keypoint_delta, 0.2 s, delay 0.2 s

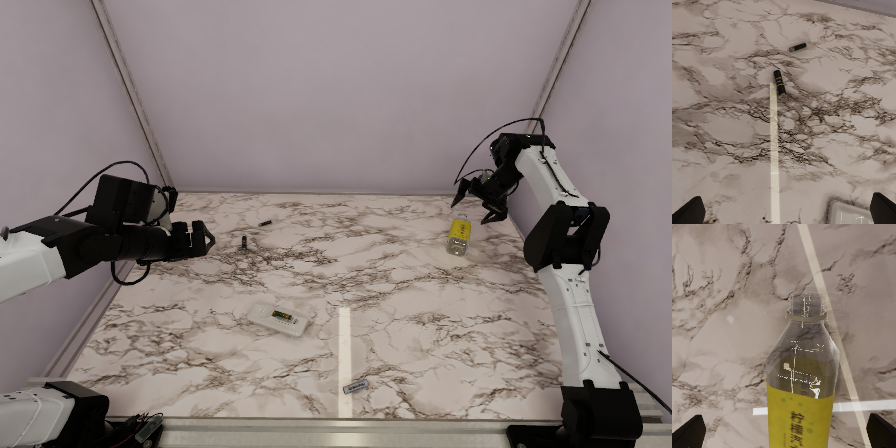R 387 546 705, -28 93 22, 87 35 -34, 94. L -294 458 472, 21 68 70, 97 -26 -3, 94. Camera 636, 1 65 76, 100 -2 0

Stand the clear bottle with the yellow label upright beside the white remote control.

R496515502501503493501500490 L500500500
